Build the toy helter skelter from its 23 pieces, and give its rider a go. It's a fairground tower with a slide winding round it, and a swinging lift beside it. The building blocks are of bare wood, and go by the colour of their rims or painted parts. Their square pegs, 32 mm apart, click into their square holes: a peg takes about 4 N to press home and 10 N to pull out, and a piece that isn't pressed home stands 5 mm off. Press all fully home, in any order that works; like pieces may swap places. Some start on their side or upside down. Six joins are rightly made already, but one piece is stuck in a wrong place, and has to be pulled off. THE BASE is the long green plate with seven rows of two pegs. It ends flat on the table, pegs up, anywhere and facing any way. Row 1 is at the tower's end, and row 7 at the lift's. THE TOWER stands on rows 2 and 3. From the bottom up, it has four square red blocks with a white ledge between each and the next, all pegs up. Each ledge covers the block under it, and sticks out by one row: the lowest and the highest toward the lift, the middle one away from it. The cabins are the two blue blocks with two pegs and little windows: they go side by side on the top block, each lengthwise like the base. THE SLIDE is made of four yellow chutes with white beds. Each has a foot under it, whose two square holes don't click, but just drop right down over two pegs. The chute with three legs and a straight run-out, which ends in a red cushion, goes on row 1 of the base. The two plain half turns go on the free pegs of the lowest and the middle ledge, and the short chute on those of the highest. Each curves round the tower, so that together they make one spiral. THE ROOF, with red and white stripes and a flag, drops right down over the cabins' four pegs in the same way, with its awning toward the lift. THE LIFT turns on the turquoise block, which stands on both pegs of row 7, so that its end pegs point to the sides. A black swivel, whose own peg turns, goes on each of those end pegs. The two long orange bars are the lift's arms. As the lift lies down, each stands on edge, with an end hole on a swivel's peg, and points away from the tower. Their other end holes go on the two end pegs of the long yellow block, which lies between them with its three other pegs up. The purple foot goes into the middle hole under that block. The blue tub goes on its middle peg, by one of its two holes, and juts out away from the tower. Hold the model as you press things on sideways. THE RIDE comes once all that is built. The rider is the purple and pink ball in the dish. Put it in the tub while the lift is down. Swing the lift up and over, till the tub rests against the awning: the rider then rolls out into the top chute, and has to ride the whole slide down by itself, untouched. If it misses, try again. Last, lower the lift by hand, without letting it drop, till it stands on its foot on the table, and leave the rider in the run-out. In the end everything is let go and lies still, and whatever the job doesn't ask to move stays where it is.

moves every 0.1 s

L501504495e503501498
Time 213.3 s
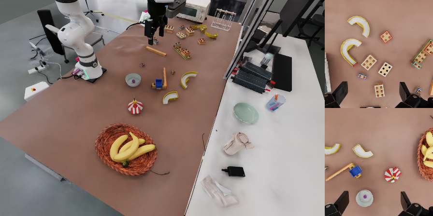C554 R500595415501600497452498412090e399547472 L608590654495600497460495409089e511547709

L504514480501503501500e512505491
L508530458502507502500e524511480
L510546438503511503500e535519468
L507559425504513503500e538527458
L498570416505514503500e535535451
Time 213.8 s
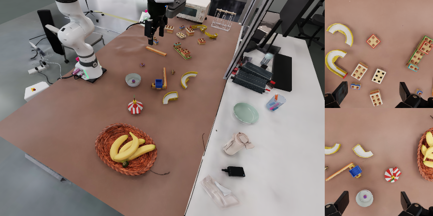C554 R500595415501600497452498412090e399547472 L610613626489599503444496417089e523557696

L487581408505515502500e530543444
L475590406505516503500e523550441
L463595412505516503500e514556441
L454595421505515502500e505559444
L449591432504514501500e496557451
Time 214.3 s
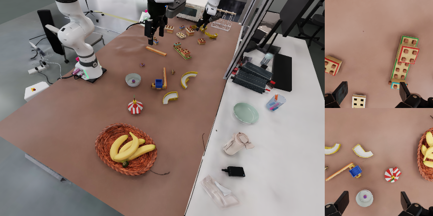C554 R500595415501600497452498412090e399547472 L591663580486598516422499437089e532583667

L448582446504513502500e491554459
L454569461503510502500e489548467
L465551474502508501500e490536478
L481527486501504500500e493519489
L495506496e498507496
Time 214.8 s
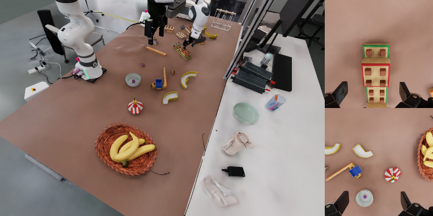C554 R500595415501600497452498412090e399547472 L572692564486597522414500449089e527602653

L502498500
L501498501
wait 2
R501501500e501500500
R503504502501502500500e502501499
R506508504501504500500e505502499
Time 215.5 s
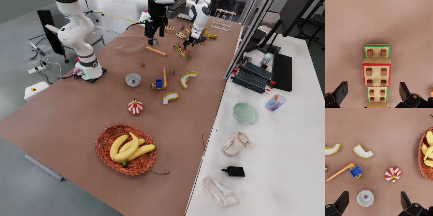C554 R501596415500600498450499413090e400547472 L572691564486597522414499449089e527602653

R510512506502506501500e508503498
R513515508503508501500e511504498
R515518510503510501500e514505498
R516520512503512502500e514505499
R518523515503514502500e516506499
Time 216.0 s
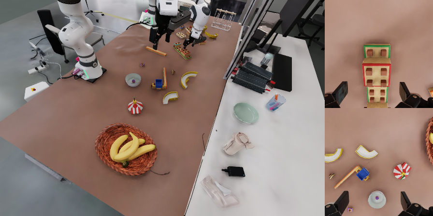C554 R508605421497600503435501424090e406549472 L572691564486597522414499449089e527602653

R520527516504515503500e519508499
R521529517503516503500e521509500
R522530520503518504500e523511502
R523531522502519505500e523512504
R522534523502520506500e525513505
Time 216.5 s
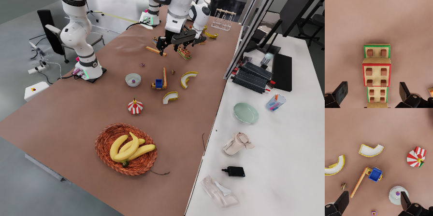C554 R518622432491599510414498450090e417554473 L572691564486597522414500449089e527602653

R523535524501521506500e525514507
R522536526500522506500e524514510
R521536527499522507500e524515512
R519537529499523507500e524517514
R519538529498524507500e523518516
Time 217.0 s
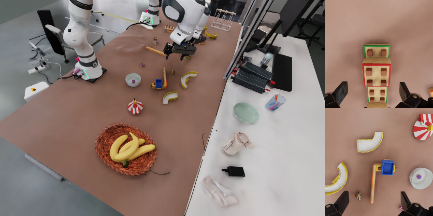C554 R527640445484598515402486485090e428562478 L572691564486597522414500449089e527602653

R517537529496523507500e521518518
R516537530495523508500e521519519
R515536531494523507500e520520521
R514535530493523506500e518521523
R513533529492523506500e516520524
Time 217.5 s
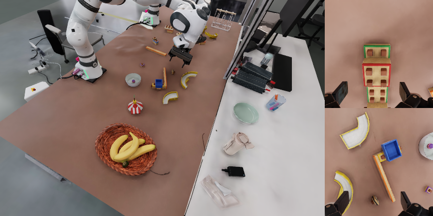C554 R535660461477596514408474530090e438571488 L572691564486597522414500449089e527602653

R511532529492522506500e514522524
R511532528492522505500e513522524
R509529528491521504500e510521526
R508527527491520503500e507520526
R508525526490519502500e506520526
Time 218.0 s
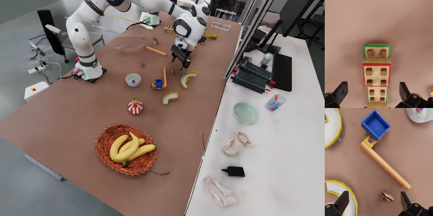C554 R539678478472596507433475570090e444583503 L572691564486597522414500449089e527602653

R507524524491518501500e504520524
R506521524491517501500e503519523
R505518523491517501500e502518522
R506517521492515500500e501517520
R505515520493513499500e499516519
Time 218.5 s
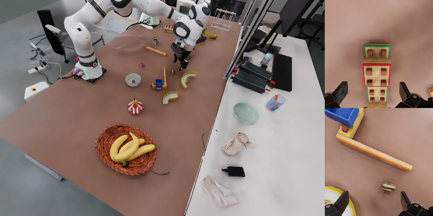C554 R542689491472596500458488590090e445592514 L572691564486597522414500449089e527602653

R504513517493512499500e498514518
R503511516493511499500e498512516
R503510514494509499500e498511513
R503508511496507498500e498509511
R502505509497506498500e498507509
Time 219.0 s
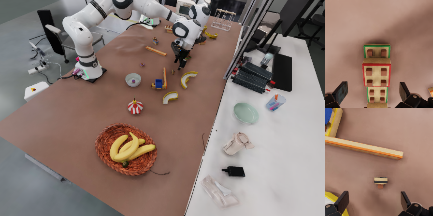C554 R543695498474596495474498597090e444598521 L572691564486597522414500449089e527602653

R501503506498505499500e498505507
R501502504e499503504
Re500502501
hold
hold
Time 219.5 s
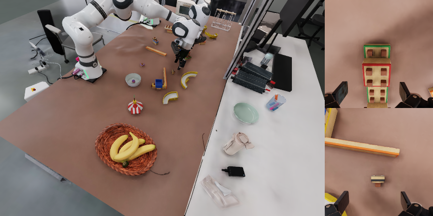C554 R543695500474597495477499597090e443600523 L572691564486597522414499449089e527602653

hold
hold
R496512500500501500460 L497514503500501500492
R492522501500501499460 L495525505500501500492
R491527501499501499463 L494530506500501499493
R495514502499500499473 L497514503
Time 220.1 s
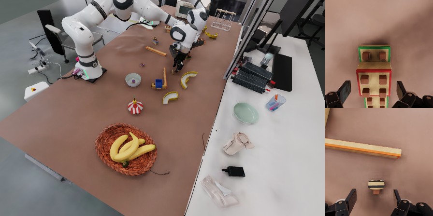C554 R540703500475597494479500598063e443601525 L570700566486596522413499450081e527602653

R498508501500500499482 L499507503
R498508499501500499492 L499509503
R496513499e499509507 L498515504
R497511500e499511508 L498512502
R498508500 L499507502
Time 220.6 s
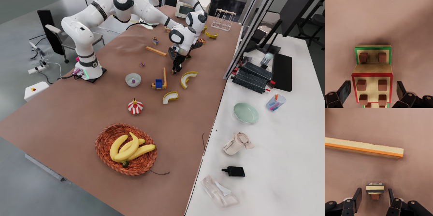C554 R539708500475597495479500598050e442604527 L569705567487597523413500450081e527601654

R498505500 L500507502
R499505499 L500507502
R498507500 L500507502
R498508500 L499507502
R499504500 L499505501
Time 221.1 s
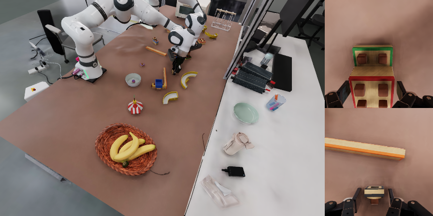C554 R538711500475597495479500598050e442606528 L569709568487597523413500450081e527601654

hold
hold
hold
hold
R500500500500500500460 L500499500500500500460
R500500500500500500460 L500499500500500500460
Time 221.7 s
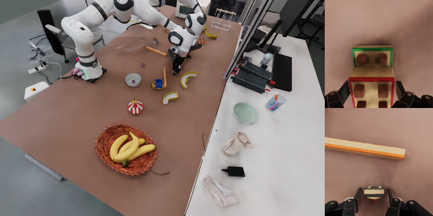C554 R538711500475597495479500598047e442605528 L569709568487597523413500450079e527601654

R500500500500500500460 L500499500500499500460
R500500500500500500463 L500500501500499500460
R500500500500500500469 L499500500500500500460
R500500500500500500469 L500500500500500500460
R500500500500500500469 L500500500500500500460
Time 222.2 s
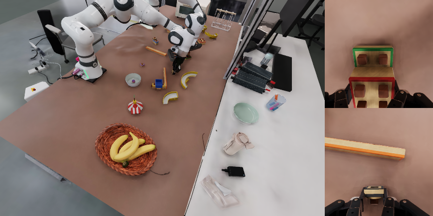C554 R538711500475597495479500598031e441605528 L569709568487597522414500450064e527601654

hold
R498486505501497500490
R495473511502494500490
R493474513503488499490
R493488510504483499490
R495501506504482498490
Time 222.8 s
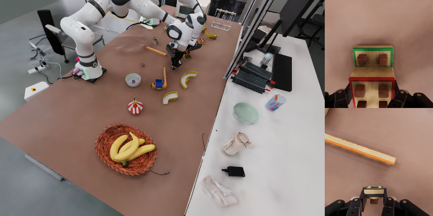C554 R536703505478597496459495591031e437598531 L569709568487597522414500450064e527601654

R496499507505482498490
R496494510505482498490
R495495509505482498490
R496499509504482498490
R496498508504482498490
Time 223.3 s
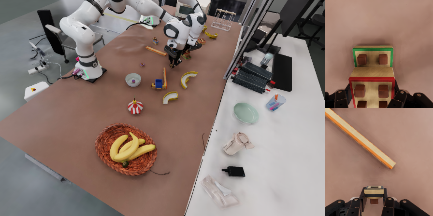C554 R534701510482598498430489571031e434593532 L569709568487597522414500450064e527601654

R496496509504481497490
R495496509504481497490
R495498509503482497490
R496498509503482498490
R496498509503482498490
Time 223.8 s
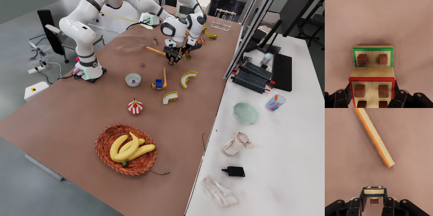C554 R532700516487599500410489541031e429587533 L569709568487597522414500450064e527601654

R496497509503482498490
R496497509503481497490
R496497510503481497490
R496497509502482497490
R496497508502482497490
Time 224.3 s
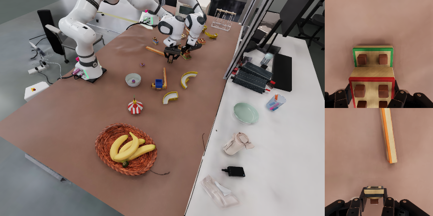C554 R530698521492600501401492510031e426583533 L569709568487597522414500450064e527601654

R496498509502482497490
R496498509502482497490
R496497509502481497490
R496497509502481497490
R496497509501482497490
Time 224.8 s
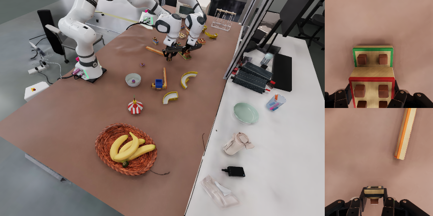C554 R528697527497600503404498471031e423578532 L569709568487597522414500450064e527601654

R496498509501482496490
R496498509501483497490
R497498506501486497490
R499498504501489498490
R498498504501489498490
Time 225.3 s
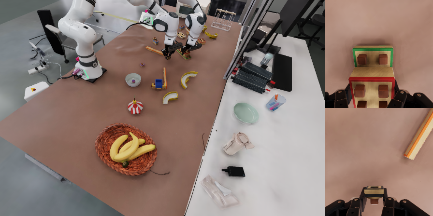C554 R526696531501600505416503446031e420575531 L569709568487597522414500450064e527601654

R497499505500489498490
R498498505500489497490
R499499504500493498490
hold
R501499498
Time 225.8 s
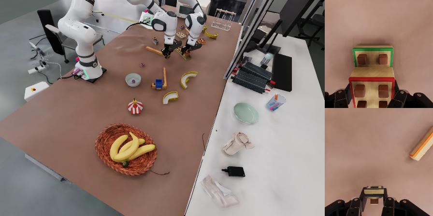C554 R525696533503600506424506436031e419573530 L569709568487597522414500450064e527601654

R501499498
hold
R499498504500491499490
R497498509500483497490
R496497512500482496490
R495498509500482496490
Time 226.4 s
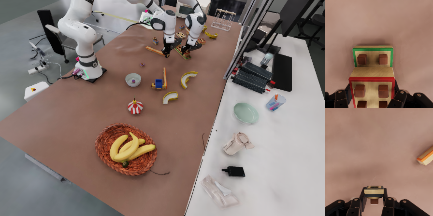C554 R524695536506600507441509420031e417571529 L569709568487597522414500450064e527601654

R495498509500482496490
R496498509500482496490
R496499510499481496490
R496498511499481496490
R496498510499482496490
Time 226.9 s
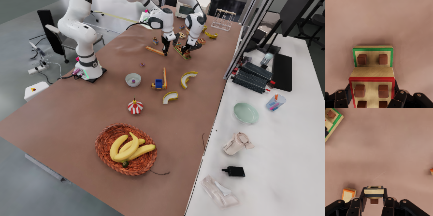C554 R522693542510599509473511404031e415568528 L569709568487597522414500450064e527601654

R495498509499482496490
R496498509499482495490
R496499510499482495490
R496499510498482495490
R497499510498482496490
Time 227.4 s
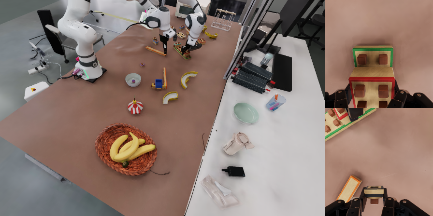C554 R520692547515598510509509401031e413565526 L569709568487597522414500450064e527601654

R498499511498482496490
R498499510498482495490
R499500510498482495490
R498501510498482495490
R500501513497484496490
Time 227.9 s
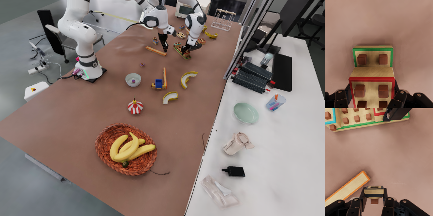C554 R519692553519597512542503409031e412564526 L569709568487597522414500450064e527601654

R500501515497485496490
R502502525499491498490
R506505531
R508506529
R510509529
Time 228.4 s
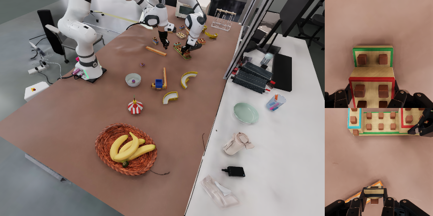C554 R521694567521597513552500415031e413568530 L569709568487597522414500450064e527601654

R513509529
R510507520
R511509518
R512508519
R517511528
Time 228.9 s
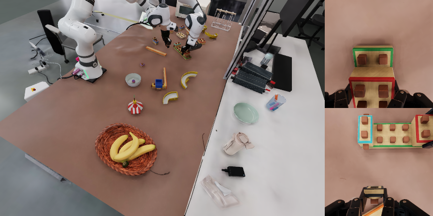C554 R526697577521597513552500415031e417575535 L569709568487597522414500450064e527601654

R517513525
R515511519
R510506512
R508505509
R509506507
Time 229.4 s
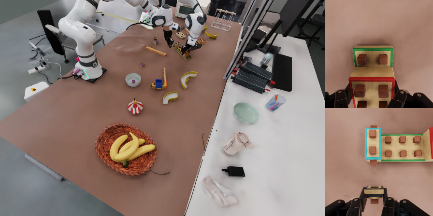C554 R532701586521597513552500415031e421585539 L569709568487597522414500450064e527601654

R510507507
R508507505
R506505505
R505504504
R506504504
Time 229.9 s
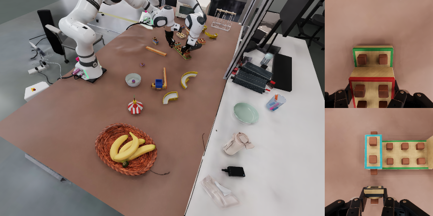C554 R536704589521597513552500415031e424590540 L569709568487597522414500450064e527601654

R506505504
R505504503
R502502502
hold
hold
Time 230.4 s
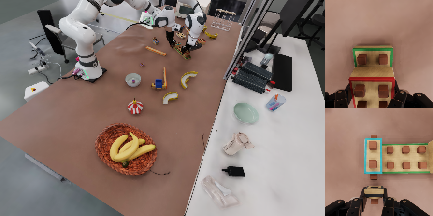C554 R537704590521597513552500414031e425592540 L569709568487597522414500450064e527601654

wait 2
R503504502500501499490
R505507504
R505507504
R503503502
R502499500
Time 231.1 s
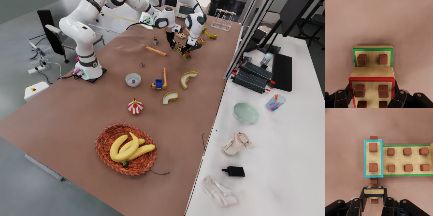C554 R538706591522597513551500414031e426595541 L569709568487597522414500450064e527601654

R501499500
R501500501
R502500501
R502500501
R503501501
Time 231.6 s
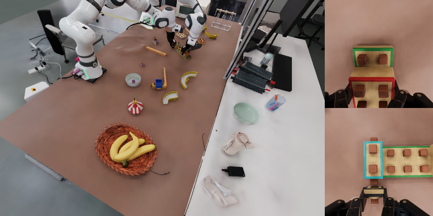C554 R539706592521597513551500414031e427595541 L569709568487597522414500450064e527601654

R504501502
R505501503
R506500503
R506500503
R507500503
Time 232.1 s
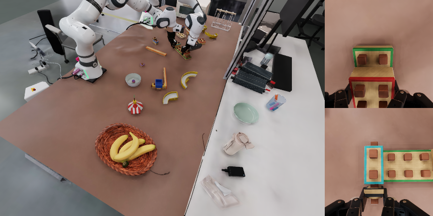C554 R541706593521597513551500414031e428597541 L569709568487597522413500450064e527601654

R505500502
R503500501
R502499501
R502499501
R502499501
R502499501
R502499500
R502499500
hold
R503499501 L497500498
R505499502 L494500497
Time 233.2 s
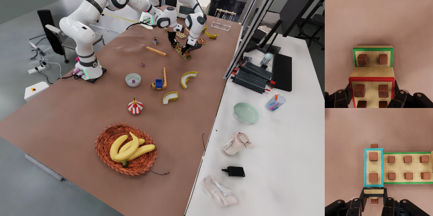C554 R542706593521597513551500414031e428598540 L569708568487597523414500450064e527601654

R505499503 L492500496
R506498502 L491500495
R506498502 L491500495
R505498501 L492500496
R505498500 L493500497
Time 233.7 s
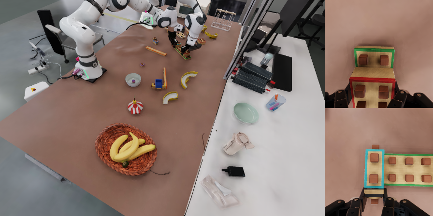C554 R542706594520597513551501414031e429600540 L568709568488597523413501450065e527601653

R505498500 L493500497
R503499499 L496500499
R502499498 L498500500
R500500498 L501500501
R499500497 L501500502
R498500497
R498500497
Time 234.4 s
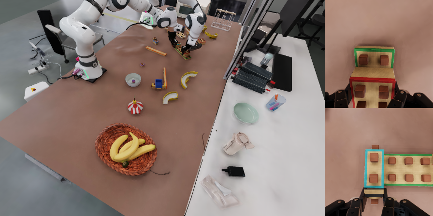C554 R543706594522597513551500414031e429599540 L569709568487597522414500449065e527601654

R498500497
R499500498
R499500498
R499500498
R499500497
R500500498
R500500498 L502500502
L502500502
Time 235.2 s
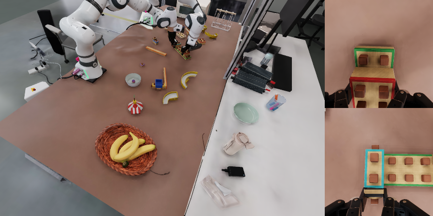C554 R542706594522597513551500414031e429599540 L569708568487597522414500449065e527601654

R500500498500500500514 L502500502
R500500498500500500511 L501500502
R500500498500500500511 L501500502
L502500501
R496489500
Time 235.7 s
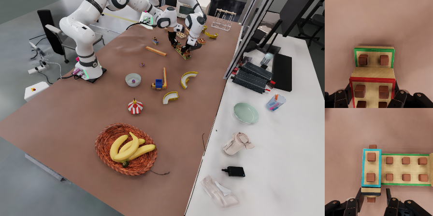C554 R543706593522597513551500414042e428597540 L569709568487597522414500450065e527601654

R493477498
R491469496
R491470496
R494487498
R497498500
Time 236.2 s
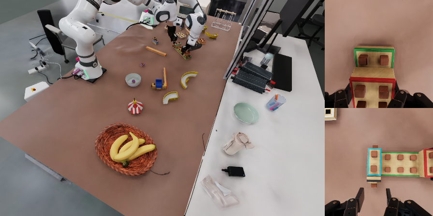C554 R540693592522597514551501414042e424588539 L569709568487597523414500450064e527601654

R499504501
R501501502
R501499503
hold
hold
